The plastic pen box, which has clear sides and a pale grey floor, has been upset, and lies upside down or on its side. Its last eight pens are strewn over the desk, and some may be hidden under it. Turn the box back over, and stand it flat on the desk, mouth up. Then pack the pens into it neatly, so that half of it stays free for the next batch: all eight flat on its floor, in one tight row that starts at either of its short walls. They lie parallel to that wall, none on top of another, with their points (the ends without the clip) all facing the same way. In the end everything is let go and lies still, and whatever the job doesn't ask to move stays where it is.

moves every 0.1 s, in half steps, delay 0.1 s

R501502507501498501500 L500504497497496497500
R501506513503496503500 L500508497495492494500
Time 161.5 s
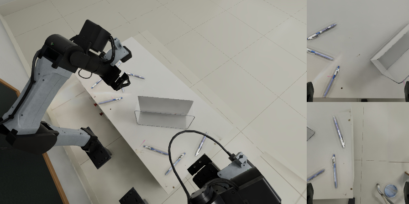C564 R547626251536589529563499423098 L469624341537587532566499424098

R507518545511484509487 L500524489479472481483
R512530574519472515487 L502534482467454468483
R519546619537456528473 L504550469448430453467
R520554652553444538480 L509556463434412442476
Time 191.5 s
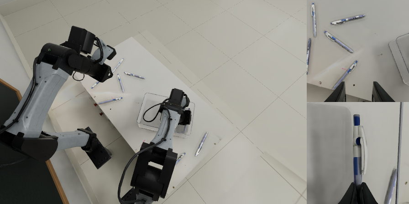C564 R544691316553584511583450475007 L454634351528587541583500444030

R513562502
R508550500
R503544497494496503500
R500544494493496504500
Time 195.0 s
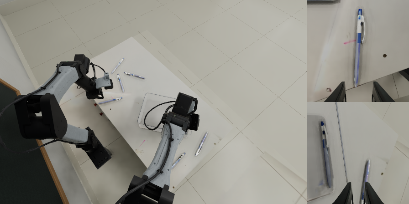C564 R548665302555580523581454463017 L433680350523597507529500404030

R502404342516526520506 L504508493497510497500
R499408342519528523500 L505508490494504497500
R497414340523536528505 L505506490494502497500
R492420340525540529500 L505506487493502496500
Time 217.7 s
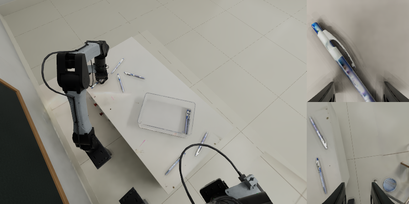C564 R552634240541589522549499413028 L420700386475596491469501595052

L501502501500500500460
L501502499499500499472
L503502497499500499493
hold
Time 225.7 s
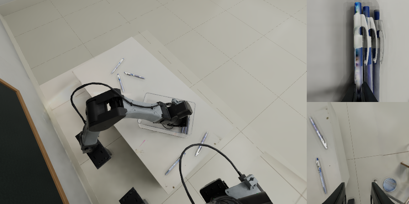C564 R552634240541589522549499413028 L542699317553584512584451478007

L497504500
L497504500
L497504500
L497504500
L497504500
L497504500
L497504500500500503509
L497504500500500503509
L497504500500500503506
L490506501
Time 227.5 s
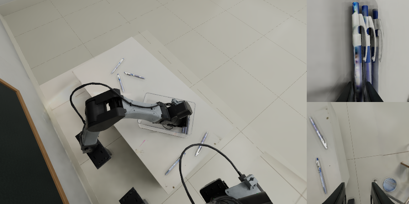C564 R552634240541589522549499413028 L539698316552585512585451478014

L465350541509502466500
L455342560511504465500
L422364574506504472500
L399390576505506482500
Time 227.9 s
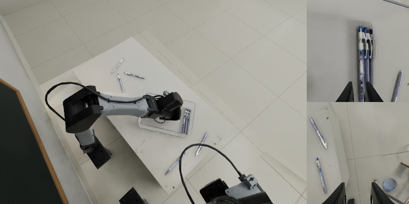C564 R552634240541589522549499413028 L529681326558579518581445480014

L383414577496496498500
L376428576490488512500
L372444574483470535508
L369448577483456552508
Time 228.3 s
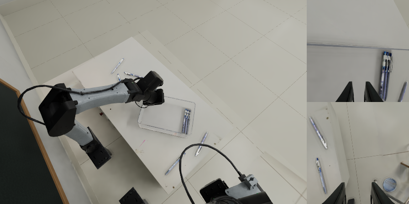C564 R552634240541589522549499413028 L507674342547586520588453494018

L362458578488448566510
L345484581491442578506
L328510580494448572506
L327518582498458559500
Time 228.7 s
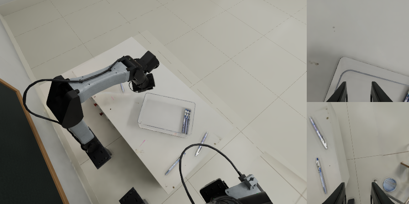C564 R552634240541589522549499413028 L487672357509597522597486521028

L336522583503474535500
L356526589508488517500
L386526583510500505500
L412528578510508499500
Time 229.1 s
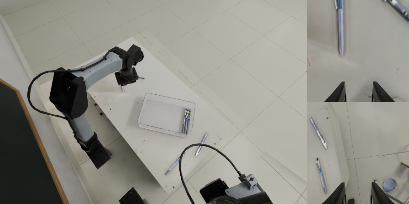C564 R552634240541589522549499413028 L460679368488598517593505537029

L454512562513512496500
L482502548513512493500
L506490533514512492500
L512486524514508492500
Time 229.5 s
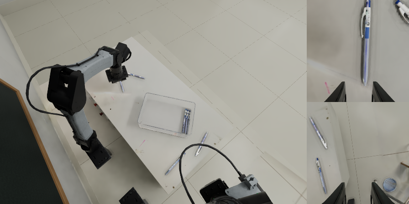C564 R552634240541589522549499413028 L452683374487598518594506534029

L515486519512506492500
L512484516512504492500
L512484516512504492500
L512484516512502492500
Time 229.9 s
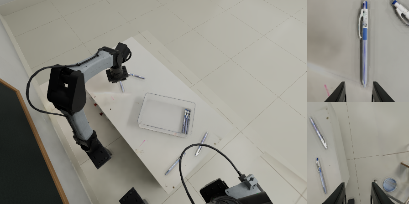C564 R552634240541589522549499413028 L452683374488597519594506533029

L512482513509502492500
L510482510507502493500
L507482507506502495500
L505484506504500496500
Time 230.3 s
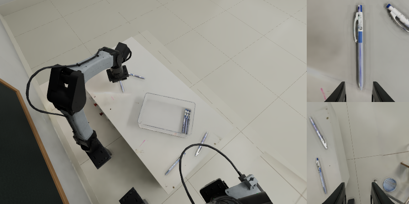C564 R552634240541589522549499413028 L453683375490597521595503532029

L503486503
L501492501
L500496503
L500496503
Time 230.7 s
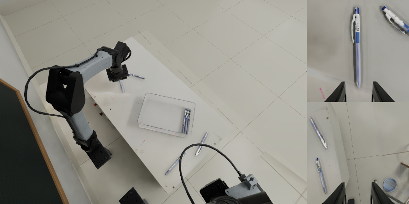C564 R552634240541589522549499413028 L453682376491597522595501532029

L500496503
hold
hold
hold
hold
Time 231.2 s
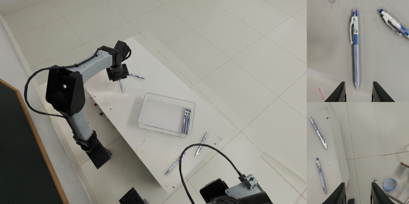C564 R552634240541589522549499413028 L454681376492597523595501532029

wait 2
L497510500
L497518503
L495550510
L490582515
L488604517
L491614517
L497590517
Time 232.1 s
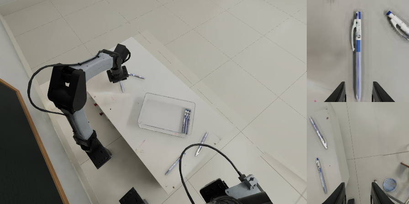C564 R552634240541589522549499413028 L452691378491597522594502534029

L500568517
L500546511
L498538504
L499534496
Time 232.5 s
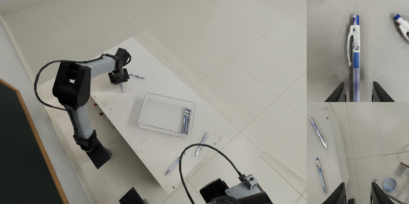C564 R552634240541589522549499413028 L452696381492597524594500533029

L497534491
L495534489494502503500
L496534487494502503500
L495528489494502503500
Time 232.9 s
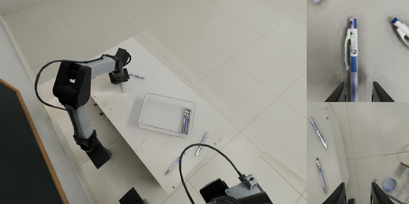C564 R552634240541589522549499413028 L452698381492597524594500533029

L497516494
hold
hold
hold
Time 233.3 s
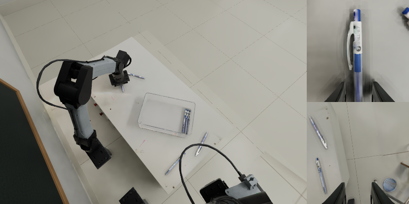C564 R552634240541589522549499413028 L451700380491597523595501532029

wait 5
L500504500
hold
L500504500500500500476
L500504500500500500476
L497504497499500501489
L497504494
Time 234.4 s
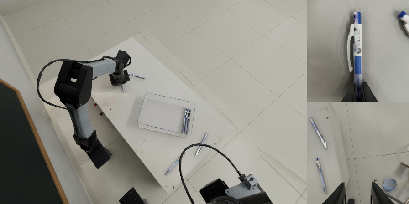C564 R552634240541589522549499413028 L452700381492597524595500532007

L497504494
L497504494
L497498494
L497494494
L503466492
L507438490
L522390479
L537346478
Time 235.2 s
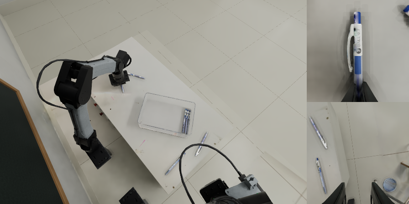C564 R552634240541589522549499413028 L451698379490598519595503532007

L563316468509500495500
L575312454507502493500
L587354426502506487500
L597396405496512484500
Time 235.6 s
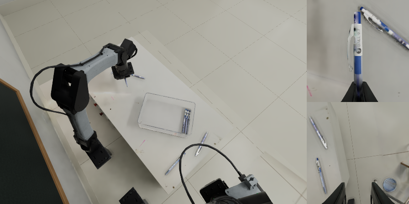C564 R552634240541589522549499413028 L465674376495597524596498527007

L615438386494520476500
L632454383495526469500
L643460387498530460500
L650464391500530456500
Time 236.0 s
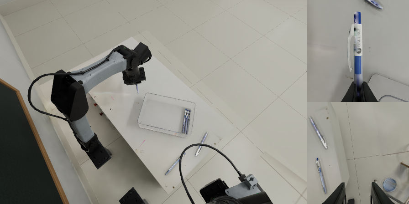C564 R552634240541589522549499413028 L484671357506598518599491512007

L657464398504530452500
L663462401507530449500
L665458401509530445500
L668454404510528444500
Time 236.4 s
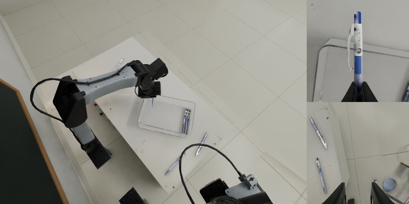C564 R552634240541589522549499413028 L506673339525596513597476493007

L665462410510524447500
L662474413508520451500
L641498430505510462500
L619520442504504472500
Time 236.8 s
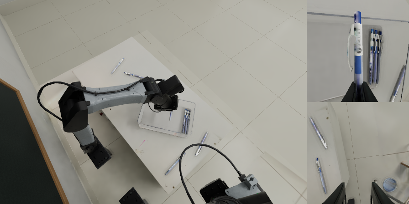C564 R552634240541589522549499413028 L529673323544589510588459478007

L583512468502498479500
L558494489505494482500
L538474502506494483500
L528468506506494483500
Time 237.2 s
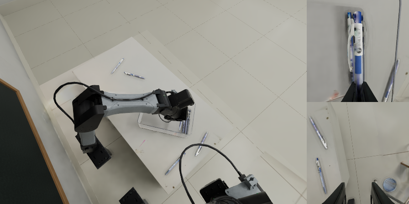C564 R552634240541589522549499413028 L537679318547588509587456477007

L524470508506496486500
L521472508505496487500
L517472506505496490500
L517474506505496490500
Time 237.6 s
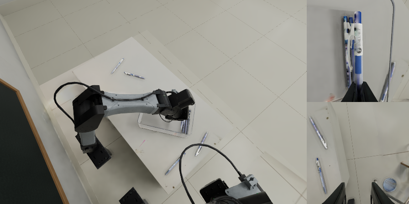C564 R552634240541589522549499413028 L538679318548587510586455478007

L515474505505498490500
L514476503503498492500
L511478500502500493500
L507480499
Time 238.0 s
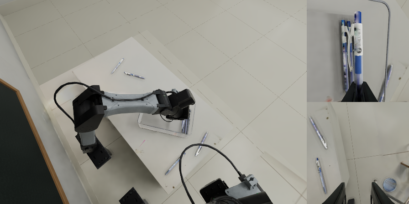C564 R552634240541589522549499413028 L539678319550586512586453479007

L506482500
L506484500
L503486500
L501490499
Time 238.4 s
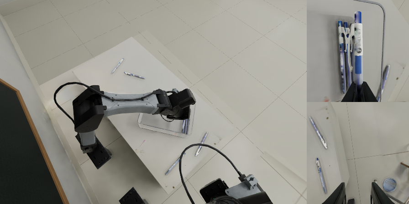C564 R552634240541589522549499413028 L540677319551585512585452478007

L499492499
L499494499
hold
hold
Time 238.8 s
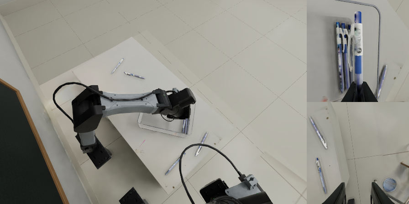C564 R552634240541589522549499413028 L540676319552585512585451478007

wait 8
L499512499
L496520498
L493554498
L490590498
L489612497
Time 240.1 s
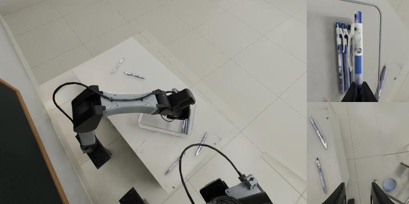C564 R552634240541589522549499413028 L538680319552585512585451478007

L499618499
L511604500
L514592500
L514564500
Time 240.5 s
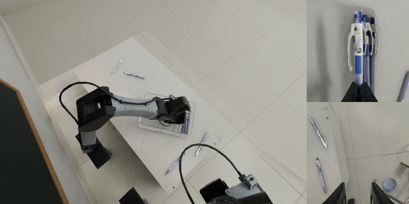C564 R552634240541589522549499413028 L538693319551585512585452478007

L510546499
L503538497
L497538497
L493540496500498506500
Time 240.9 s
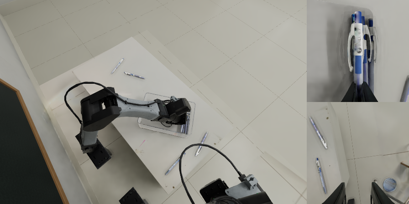C564 R552634240541589522549499413028 L541694319554583513583449477007

L489544497498498507500
L487544495498500507500
L486544500498498510500
L486538500500498508500
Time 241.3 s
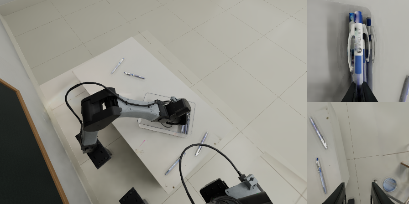C564 R552634240541589522549499413028 L540696318554584512584450478007

L493522501
L496508501
L494506500
L494506500
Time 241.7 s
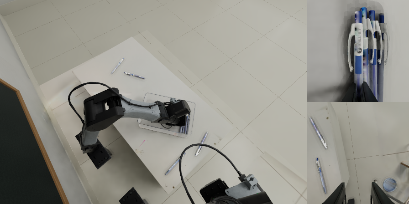C564 R552634240541589522549499413028 L540698318553584513584450478007

L494506500
L494506500
L494506500
L494506500
L494506500
L494506500
L494506500
L494506500497500503508
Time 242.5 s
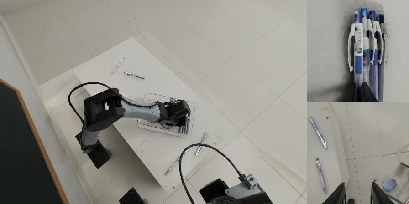C564 R552634240541589522549499413028 L540698318553584513584450478007

L494506500497500503508
L496504498499500501506
L494506497
L492506497
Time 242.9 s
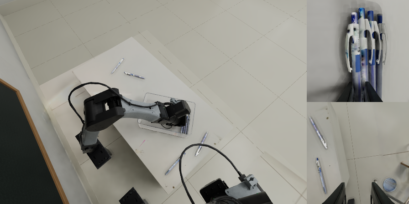C564 R552634240541589522549499413028 L540698318554583513584450478013

L493506498
L493500498
L493496498
L493468501500502494500
L491442503503502489500
L481402509506502480500
L484364521508502471500
L480330546511502465500
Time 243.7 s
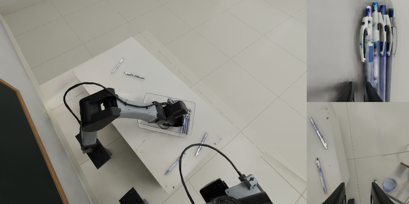C564 R552634240541589522549499413028 L534695318551585513585452479014

L477314563511504462500
L450338583511508476500
L425370593512512492500
L407408599513518507505
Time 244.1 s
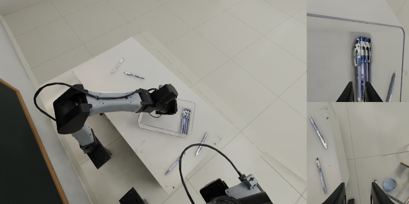C564 R552634240541589522549499413028 L523676332557580518582446481014

L400422603515522516505
L395432605516526520505
L391438606519528523500
L391448609519530529505
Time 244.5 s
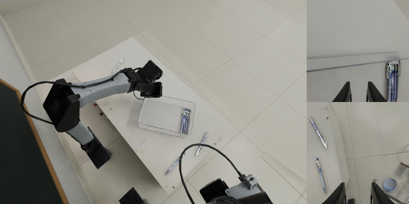C564 R552634240541589522549499413028 L503671351544588519589460477020

L388462612517532533500
L387470613516534537505
L381472616516534537500
L379472620517536536505
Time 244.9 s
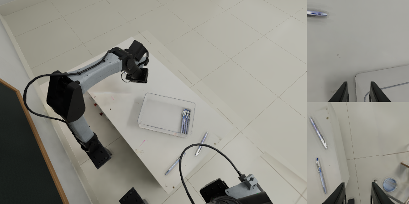C564 R552634240541589522549499413028 L484671369528595516592479468026

L379474623517536536500
L381488621516532529500
L382502620515528522500
L386518619514522512500
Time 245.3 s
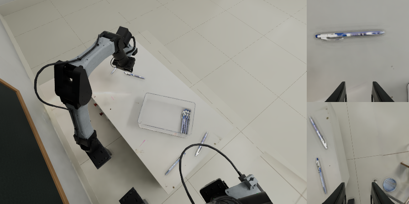C564 R552634240541589522549499413028 L463673387513598515591494459029

L391528623515518505500
L411524615517518500500
L429514606520516498500
L462492585521516496500
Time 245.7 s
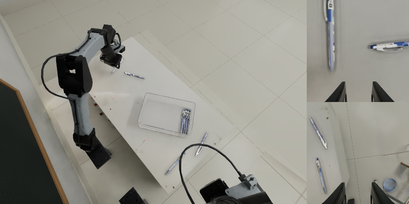C564 R552634240541589522549499413028 L443685401509599511590497456029

L484476567523514495500
L504464551521512494500
L513460540520508492500
L515462539520506492500
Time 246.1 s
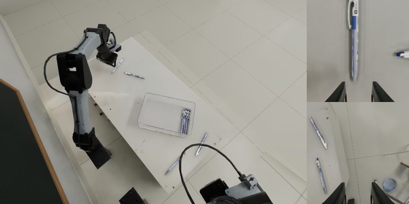C564 R552634240541589522549499413028 L440686405508599513588499453029

L516464534517506492500
L515466533517504492500
L515466533517504492500
L513470529516504493500
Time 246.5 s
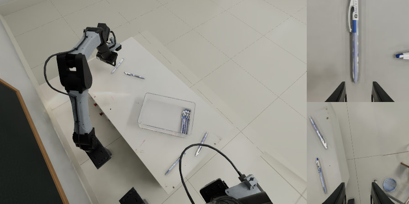C564 R552634240541589522549499413028 L440685406510598515588499452029

L509476524511502495500
L507482516510502496500
L503488509506500497500
L500496500
